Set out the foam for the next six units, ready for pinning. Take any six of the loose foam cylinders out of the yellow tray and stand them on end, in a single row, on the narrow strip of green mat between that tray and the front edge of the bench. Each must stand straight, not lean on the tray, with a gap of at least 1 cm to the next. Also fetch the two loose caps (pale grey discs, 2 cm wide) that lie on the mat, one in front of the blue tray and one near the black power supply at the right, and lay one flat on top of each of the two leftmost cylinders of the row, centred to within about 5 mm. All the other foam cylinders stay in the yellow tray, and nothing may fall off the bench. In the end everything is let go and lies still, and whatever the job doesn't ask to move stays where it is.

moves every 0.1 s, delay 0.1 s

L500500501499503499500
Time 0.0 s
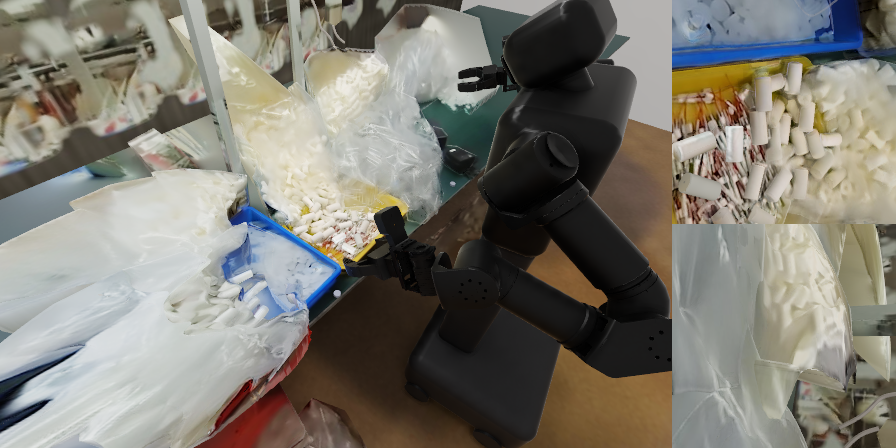C546 R603638559407527526527500596094e671663473 L511670388450557565580501560095e619632314

L500500502498505498500
L497499503495511497491e462492473
L497498505492516496491e446489467
L495499504488521496482
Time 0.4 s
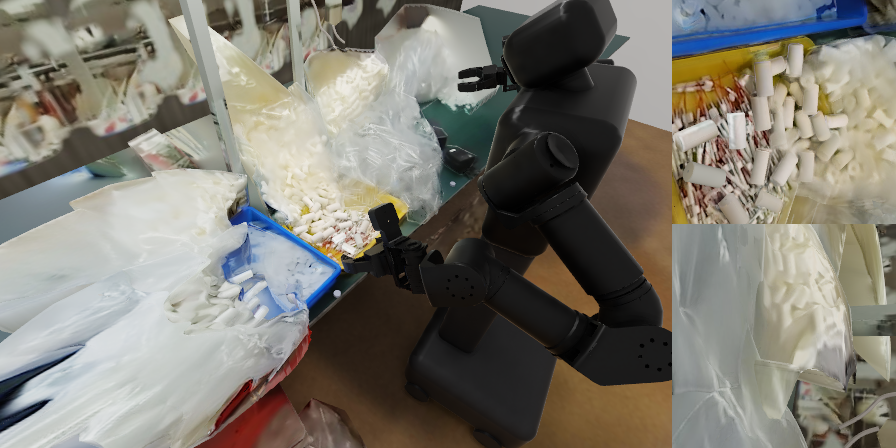C546 R603638559407527526527500596094e671663473 L512670389460562568586500551092e609631308

L495498506488524496486
L493497507487525497481
L493498507486525497487
L494497507486526499482
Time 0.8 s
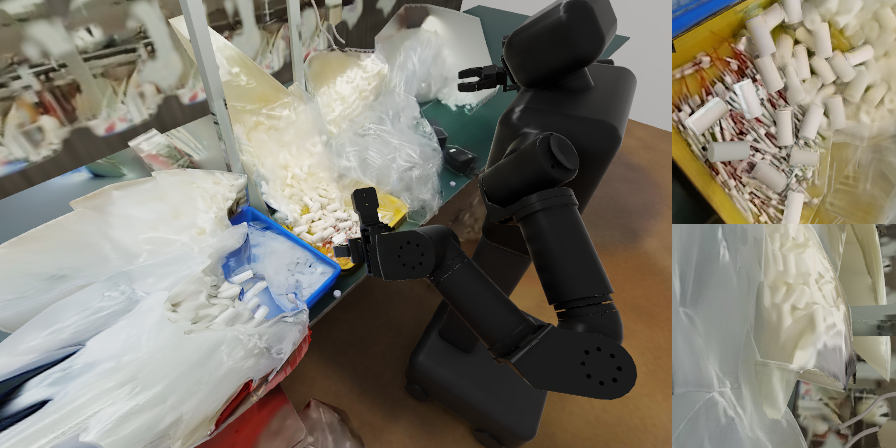C546 R603638559407527526527500596094e671663473 L511670392488575565598500518073e580623298

L493498506485526500487
L495499506485526501482
L494499506486525503487
L495500506486525504482
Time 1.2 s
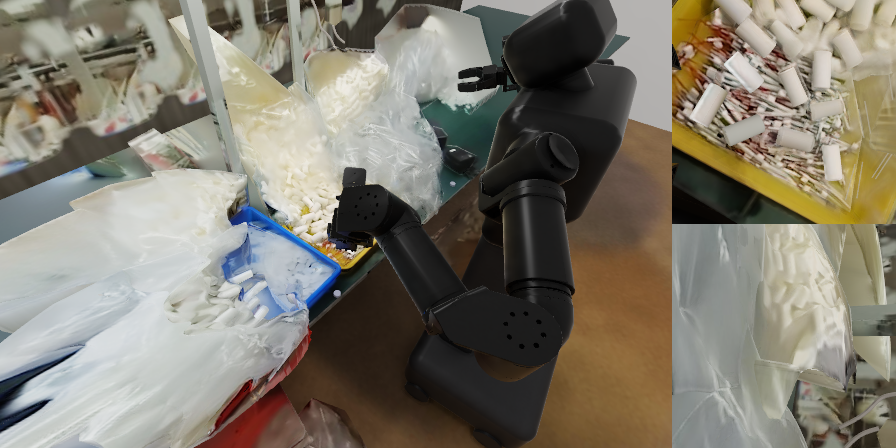C546 R603638559407527526527500596094e671663473 L509668395509587548598501480055e553609299

L495499506486525504487
L496499506489522504485
L496500505491519505490
L497500503494513504492
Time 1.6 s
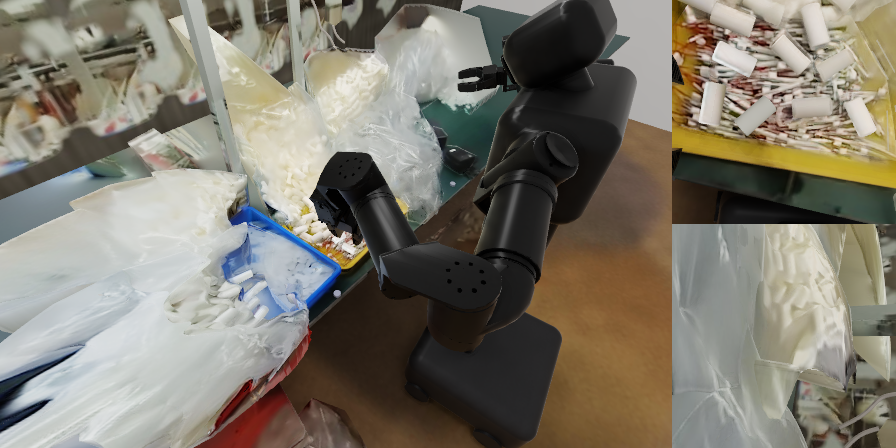C546 R603638559407527526527500596094e671663473 L507668397516595528586500449037e537600306

L498500502496509502495
L499500500498504501500
hold
hold
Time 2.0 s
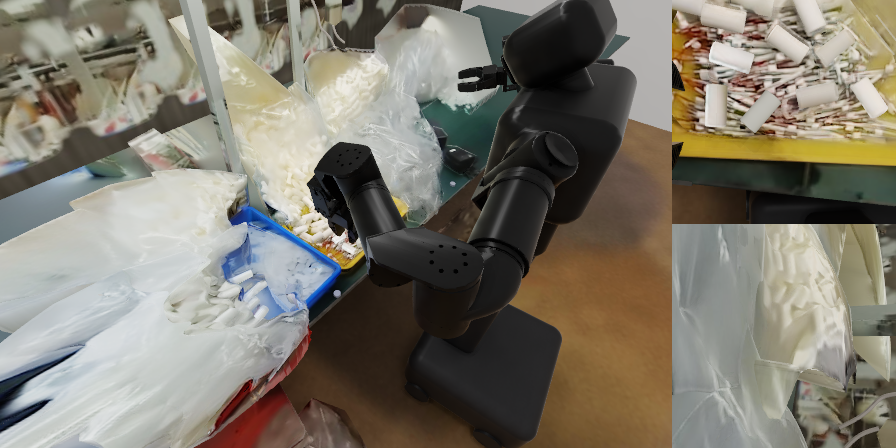C546 R603638559407527526527500596094e671663473 L506668398516596521580500440032e533597309

hold
L504502505499503500500
L507503511498507501500
L516506524497516503500
L523508534496522504500
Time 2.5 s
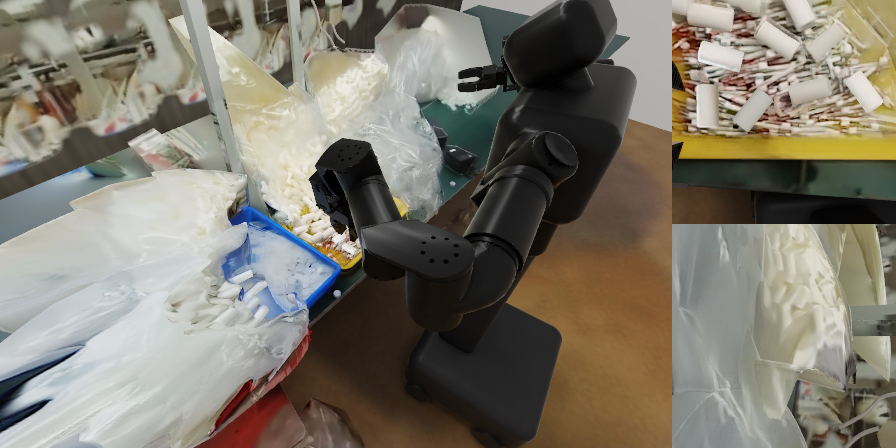C546 R603638559407527526527500596094e671663473 L508669401516597518575500434031e529595313

L529510542495528506500
L531512546494531507500
L532514547495533508500
L530514546496532508500
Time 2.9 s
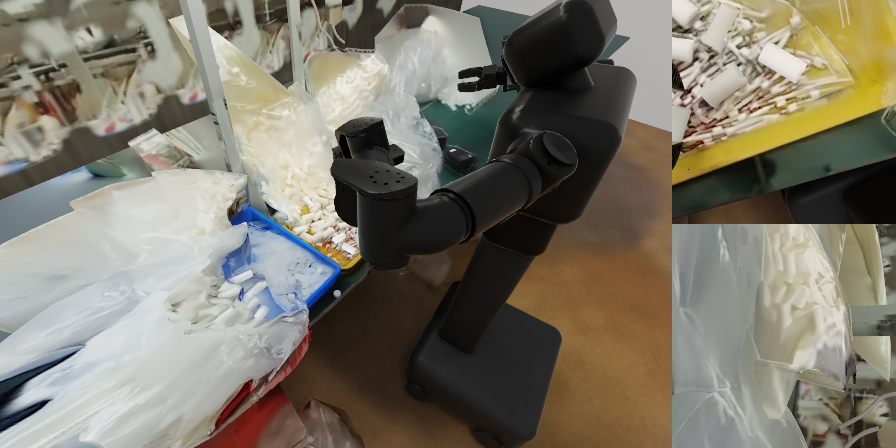C546 R603638559407527526527500596094e671663473 L519673419511599506544501410031e515586333

L524513537498528507500
L519512530499525506500
L511510518499518505500
L506508510499512503500
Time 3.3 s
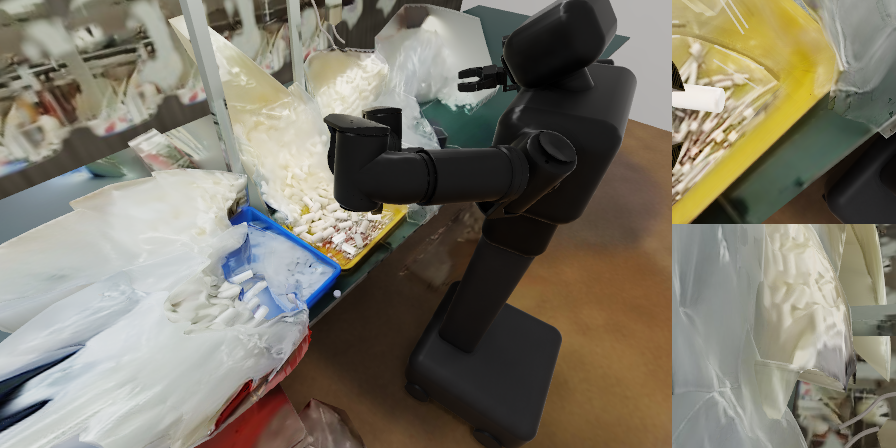C546 R603638559407527526527500596094e671663473 L528677433502600501506500400031e508582355

L502504503500505501500
L500502501
hold
hold
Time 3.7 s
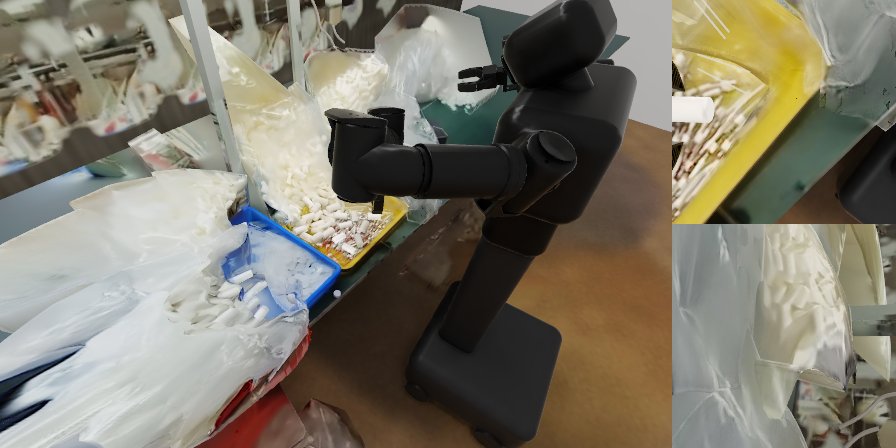C546 R603638559407527526527500596094e671663473 L529679434500600500499500400031e507582359

hold
L501502501
L501504502
L501505503499499500500
L500505503
L501504502
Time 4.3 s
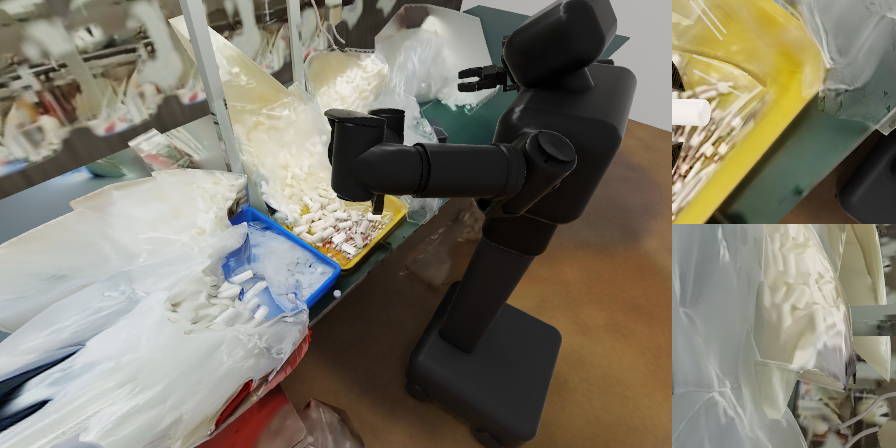C546 R603638559407527526527500596094e671663473 L529680435500600500500500400031e507583360

L500504501
L500505501
L500505501
L500504500
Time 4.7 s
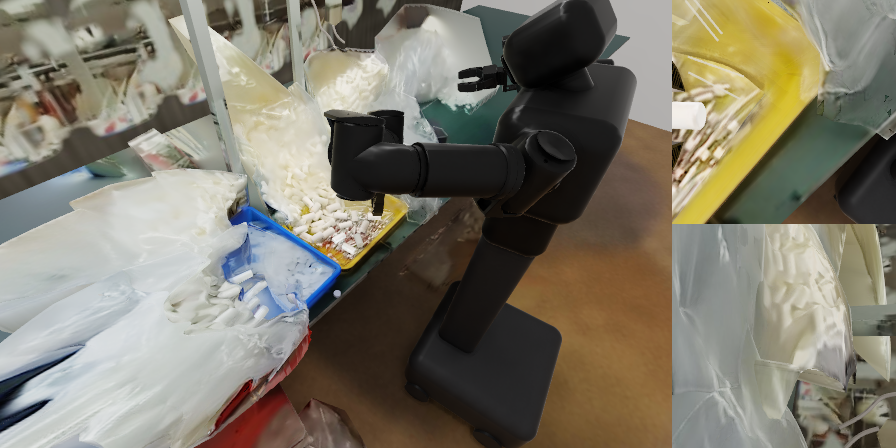C546 R603638559407527526527500596094e671663473 L529682436501600500500500400031e507583361

L500505500
L500506500
L500506500
L499504500
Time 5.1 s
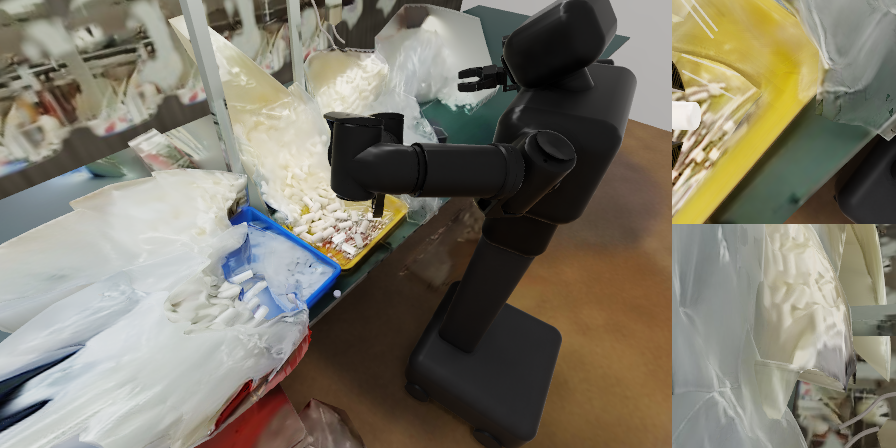C546 R603638559407527526527500596094e671663473 L529684436501600500500500400031e506584362

L499504500
L500505500
L500506500
L500505500
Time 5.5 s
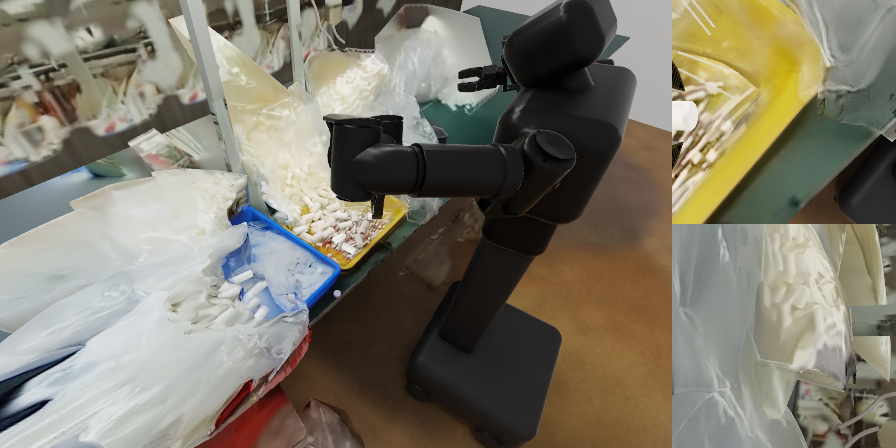C546 R603638559407527526527500596094e671663473 L529686436501600500500500400031e506585362

L500504500
L500505501
L500505501
L500505500
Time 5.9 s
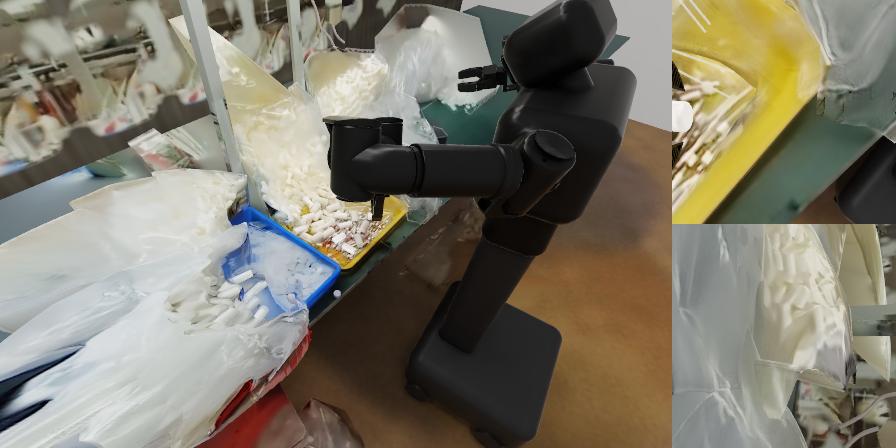C546 R603638559407527526527500596094e671663473 L529687436501600500500500400031e506586363

L500505500
L499505500
L500504500
L500504500
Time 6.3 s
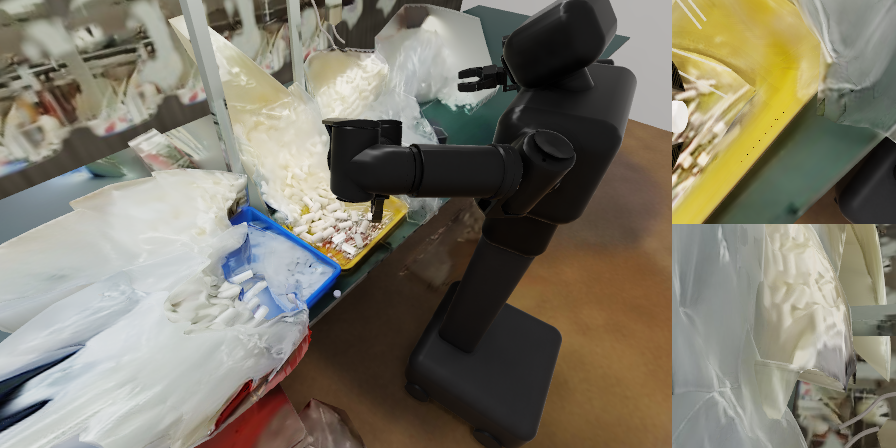C546 R603638559407527526527500596094e671663473 L529689436501600500500500400031e506587364

L500505500
L500500500
L500500500
hold
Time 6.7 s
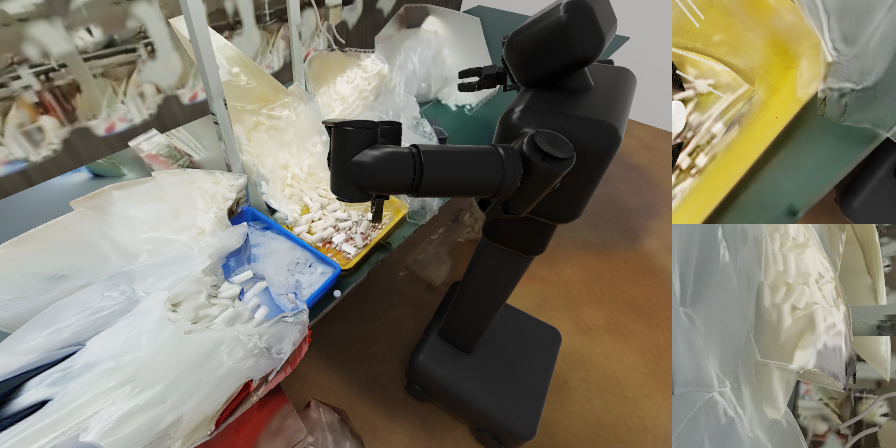C546 R603638559407527526527500596094e671663473 L529690436501600500500500400031e506587364

hold
L500500500500500500477
L500500500500500500477
L500500499500500500481
L501501498500500500492
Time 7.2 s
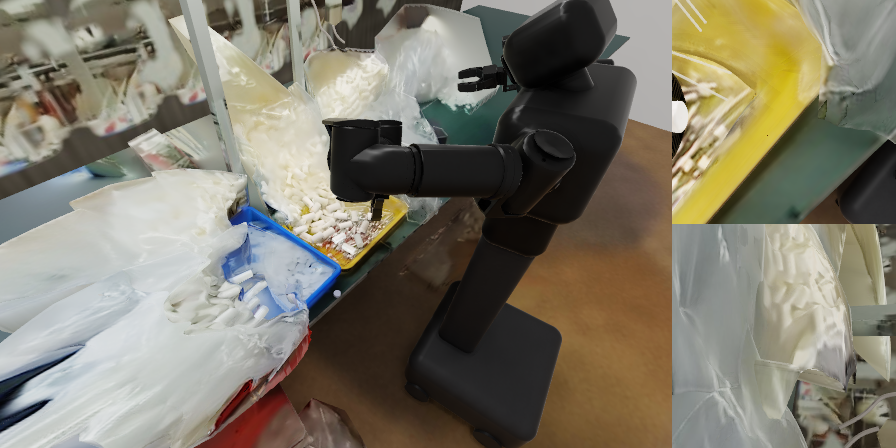C546 R603638559407527526527500596094e671663473 L529689436500600500500500400015e506587364

L500501498
L500501498
hold
L500496499499500499505
L500492499
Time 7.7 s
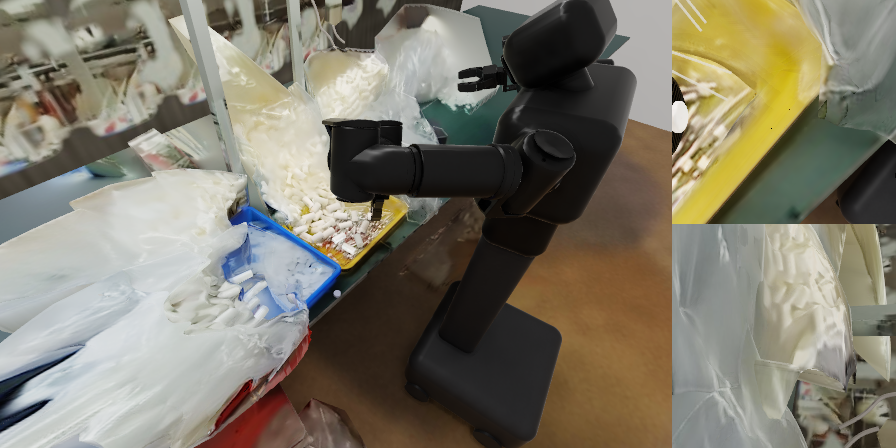C546 R603638559407527526527500596094e671663473 L529689436500600500500500400012e506586363

L501484500500497497500
L501477502501495495500
L502476503502490490500
L503478503502485487500
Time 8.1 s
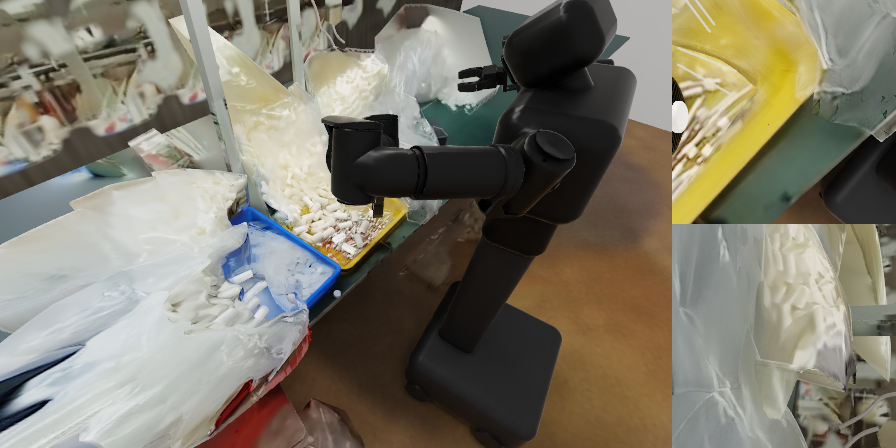C546 R603638559407527526527500596094e671663473 L530683435508600499505499400012e507586360

L502486503504479485500
L504493502505476484500
L506497500506475483500
L507496501508475484500
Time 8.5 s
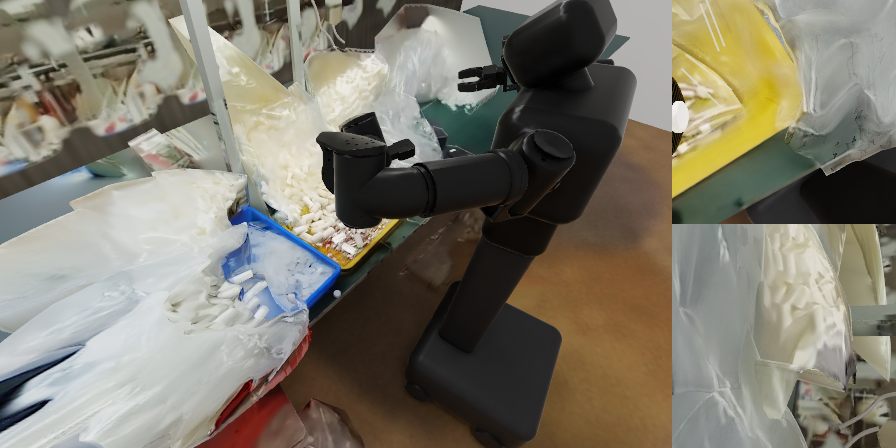C546 R603638559407527526527500596094e671663473 L533679435529595510535499406012e508589349

L507497500509475485500
L509497499510475485500
L510497498512475486500
L511497497513475488500
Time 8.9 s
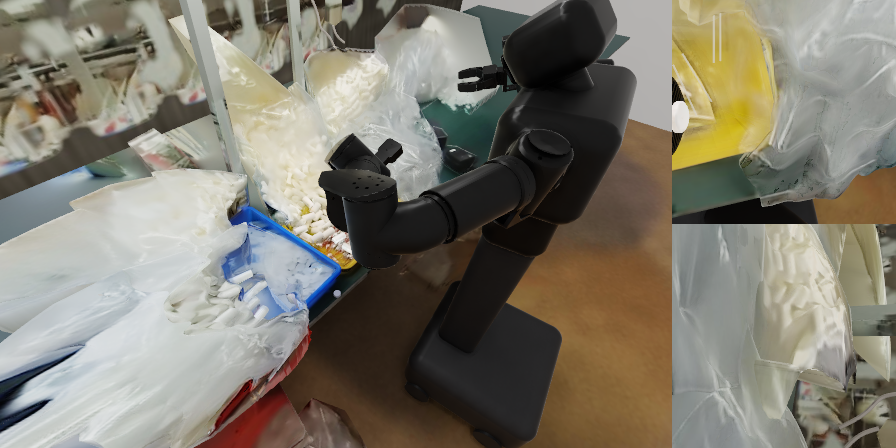C546 R603638559407527526527500596094e671663473 L536678435541584536566499425012e514595334

L513497497513475489500
L514498497514475489500
L515499495516476490500
L515499494516476492500
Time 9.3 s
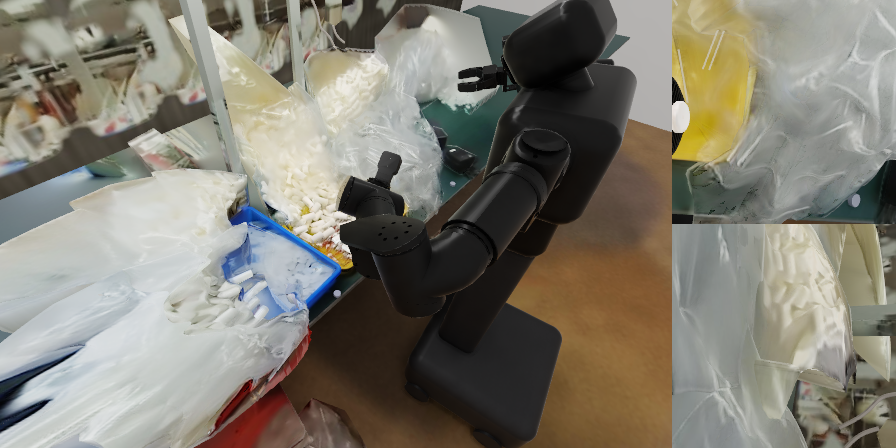C546 R603638559407527526527500596094e671663473 L540676435534567566589501454012e525599317

L517500494516475493500
L518500494517475494500
L520502492517476495500
L520503491517477497500
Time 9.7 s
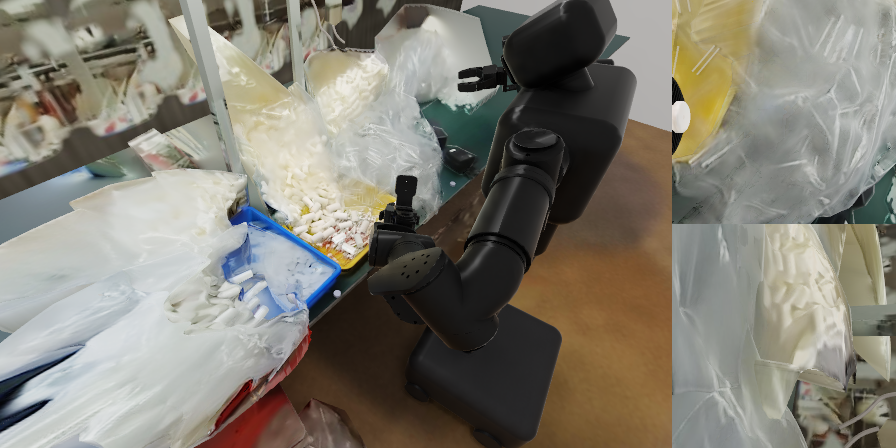C546 R603638559407527526527500596094e671663473 L544675434508544589599502490012e535602309

L519510492518481498500
L518516493519485499500
L514522495518491501500
L510525497517496502500
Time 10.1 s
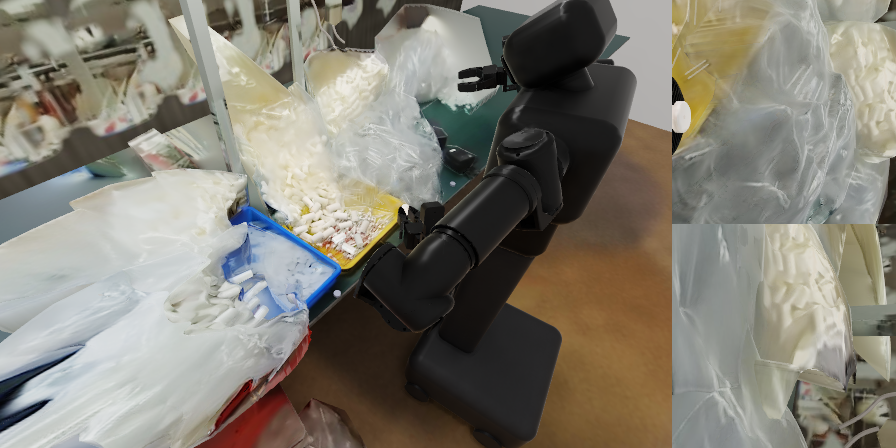C546 R603638559407527526527500596094e671663473 L549677432483517597598500517012e526614321

L504521499512498502500
L502515500508500501500
L499506500504500501500
L498502501
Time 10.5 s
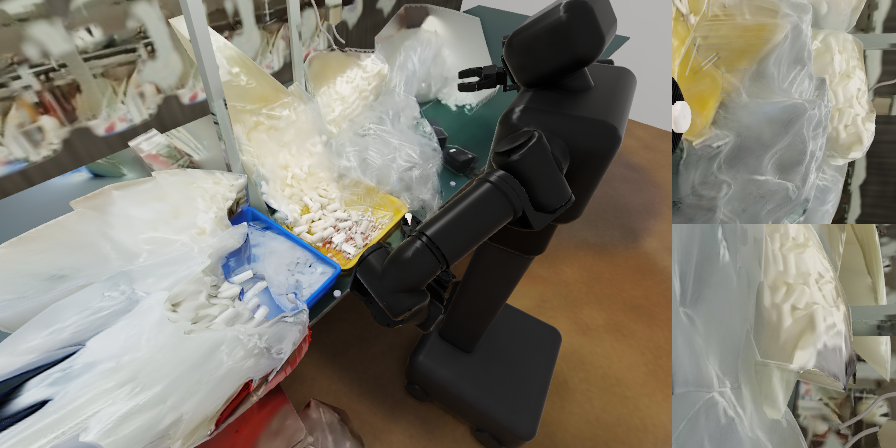C546 R603638559407527526527500596094e671663473 L552683431480501598598499520012e524629333

hold
hold
hold
hold
hold
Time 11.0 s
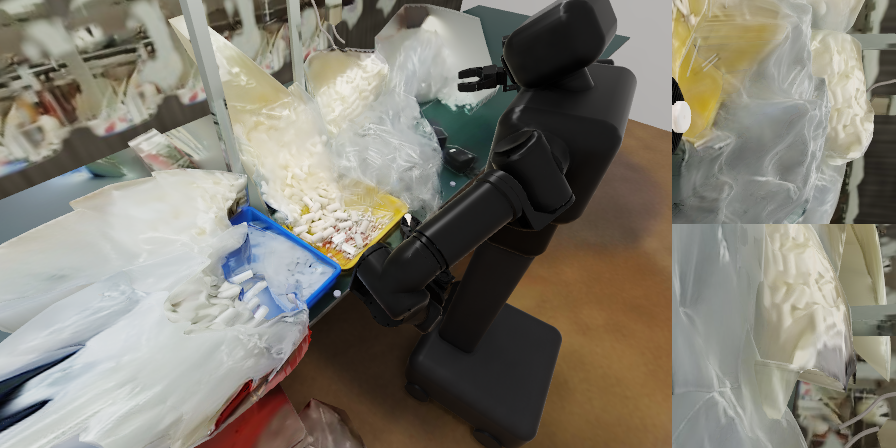C546 R603638559407527526527500596094e671663473 L551684431480500598598499520012e524630334

hold
L500503500
L500506500
L501509501
L501510501
L501507501501500500515
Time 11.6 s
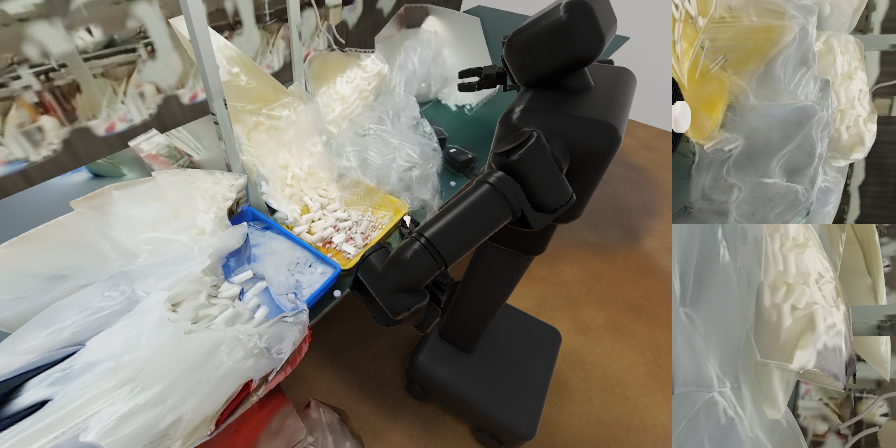C546 R603638559407527526527500596094e671663473 L551686431480500598598500520012e525631335

L500503500501500500515
L500501500500500500512
L501500500500501500505
hold
